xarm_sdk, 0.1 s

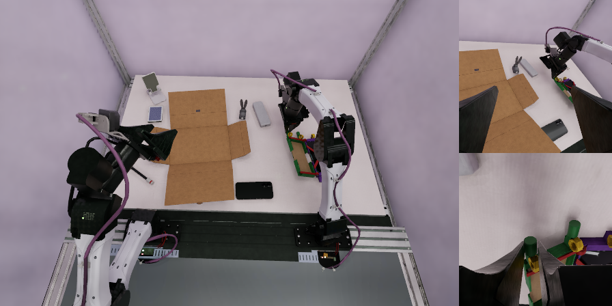R 436 -208 55, 15 4 -99, 18 -98 -2, 14. L 174 216 408, 90 -43 7, -42 -83 37, 87. Camera -187 29 930, 49 1 -87, 3 -100 0
right.set_servo_cartesian([436.3, -208.1, 55.4, -179.1, -8.7, 10.0])
right.set_gripper_position(141)
left.set_servo_cartesian([174.5, 215.8, 407.6, 80.0, -67.9, 74.1])
left.set_gripper_position(850)

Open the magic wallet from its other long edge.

right.set_servo_cartesian([434.1, -204.6, 47.3, -179.9, -9.8, 8.5])
right.set_gripper_position(0)
left.set_servo_cartesian([174.5, 215.7, 407.6, 79.8, -67.9, 74.2])
